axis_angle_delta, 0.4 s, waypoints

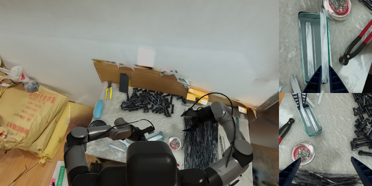R 394 -311 172, 2 59 -81, 100 -4 0, 97. L 302 -72 63, -8 -58 -81, -91 -29 30, 12. Camera -12 15 1313, 49 -3 -87, -4 -100 2

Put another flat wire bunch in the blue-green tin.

right position: 0.0 0.0 0.0; gripper: 9.8
left position: -0.2 -0.8 -0.1; rotation: -0.32 0.47 0.82 1.3; gripper: 0.0
